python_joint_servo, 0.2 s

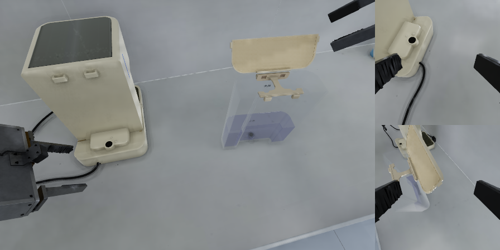R joints 160 -61 -79 -55 41 114 -64, 681 -357 315, 22 67 -71, 95 -32 0, 96. L joints 60 82 -61 -108 -24 96 3, 467 187 131, 32 -53 -79, -85 -53 0, 96. Camera 298 -60 545, 56 0 -83, 0 -100 0
right.servo_j([2.791, -1.072, -1.378, -0.956, 0.713, 1.995, -1.117])
right.gripper.move(0.096)
left.servo_j([1.054, 1.432, -1.059, -1.885, -0.412, 1.681, 0.058])
left.gripper.move(0.096)

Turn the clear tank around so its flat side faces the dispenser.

right.servo_j([2.795, -1.081, -1.387, -0.929, 0.721, 1.996, -1.151])
